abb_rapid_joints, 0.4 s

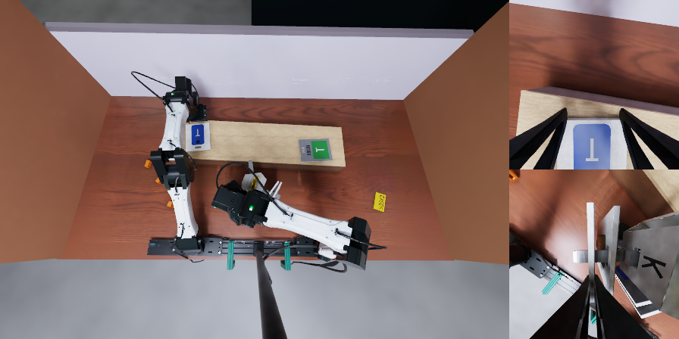R joints 71 95 86 -68 8 29, 138 70 177, 19 16 -97, 65 -76 1, 7. L joints 7 140 134 -63 0 -3, 556 295 112, 36 3 -93, 12 -99 1, 70. Camera 23 32 896, 34 -1 -94, 1 -100 1
T_ROB_R: MoveAbsJ [70.9,95.5,85.8,-67.9,7.6,29.1], vmax, fine, tool0;
T_ROB_R: g_MoveTo 6.8;
T_ROB_L: MoveAbsJ [6.9,140.0,133.9,-63.4,-0.2,-2.7], vmax, fine, tool0;
T_ROB_L: g_MoveTo 69.6;

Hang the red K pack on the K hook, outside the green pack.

T_ROB_R: MoveAbsJ [70.5,95.2,84.9,-67.3,7.5,28.5], vmax, fine, tool0;
T_ROB_R: g_MoveTo 0.0;
T_ROB_L: g_MoveTo 70.3;
